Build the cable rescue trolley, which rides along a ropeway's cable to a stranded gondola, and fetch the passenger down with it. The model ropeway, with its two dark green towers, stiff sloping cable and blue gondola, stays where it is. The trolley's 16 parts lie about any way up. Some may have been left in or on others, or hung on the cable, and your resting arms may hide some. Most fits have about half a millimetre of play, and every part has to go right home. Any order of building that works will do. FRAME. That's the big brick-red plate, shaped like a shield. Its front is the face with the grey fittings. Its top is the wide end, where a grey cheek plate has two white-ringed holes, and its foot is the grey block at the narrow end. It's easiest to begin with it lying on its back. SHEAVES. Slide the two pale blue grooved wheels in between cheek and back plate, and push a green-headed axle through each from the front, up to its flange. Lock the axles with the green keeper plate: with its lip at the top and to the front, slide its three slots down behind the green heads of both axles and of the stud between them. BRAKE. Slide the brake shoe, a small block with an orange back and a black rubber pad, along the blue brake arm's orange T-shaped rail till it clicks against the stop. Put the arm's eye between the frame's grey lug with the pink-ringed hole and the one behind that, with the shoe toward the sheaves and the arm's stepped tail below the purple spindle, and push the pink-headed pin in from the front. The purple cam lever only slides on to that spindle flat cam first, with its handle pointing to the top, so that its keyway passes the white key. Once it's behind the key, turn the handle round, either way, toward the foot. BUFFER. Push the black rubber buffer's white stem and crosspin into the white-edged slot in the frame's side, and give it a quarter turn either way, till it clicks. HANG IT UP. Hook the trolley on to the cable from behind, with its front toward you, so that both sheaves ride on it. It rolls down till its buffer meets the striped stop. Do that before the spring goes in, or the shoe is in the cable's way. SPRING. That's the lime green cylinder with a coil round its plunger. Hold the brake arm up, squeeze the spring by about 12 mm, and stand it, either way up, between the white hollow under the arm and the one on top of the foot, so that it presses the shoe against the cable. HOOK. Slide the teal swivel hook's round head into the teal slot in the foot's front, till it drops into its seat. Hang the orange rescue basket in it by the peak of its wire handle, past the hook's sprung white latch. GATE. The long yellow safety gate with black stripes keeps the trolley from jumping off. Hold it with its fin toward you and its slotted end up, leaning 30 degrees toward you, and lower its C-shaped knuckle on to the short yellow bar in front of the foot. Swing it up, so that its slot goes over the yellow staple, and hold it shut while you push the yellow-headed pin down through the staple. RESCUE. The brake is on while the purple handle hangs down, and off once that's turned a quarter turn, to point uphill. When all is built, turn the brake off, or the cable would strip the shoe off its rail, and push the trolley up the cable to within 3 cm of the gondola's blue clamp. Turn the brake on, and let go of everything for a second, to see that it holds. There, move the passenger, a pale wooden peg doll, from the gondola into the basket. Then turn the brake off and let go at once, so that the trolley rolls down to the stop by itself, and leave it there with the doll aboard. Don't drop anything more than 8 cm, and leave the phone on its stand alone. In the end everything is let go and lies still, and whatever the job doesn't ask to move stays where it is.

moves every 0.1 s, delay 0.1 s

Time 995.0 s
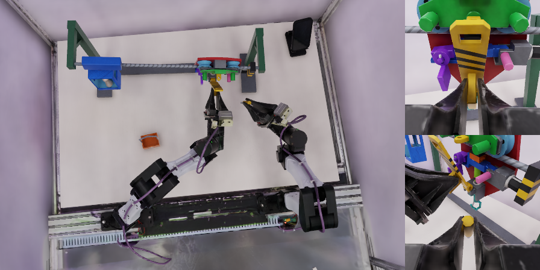C579 R534780331424473560562499579012 L508778343502462593599513503010

L498508501
L497508501
L497508501
L498508501
L498508500
L499508500
L499508500
L499508500
L499508500
L499508500
L500505497498501500491
L501502495498502498491
L501499493499503496491
L499496493499504495491
L499494492499505493491
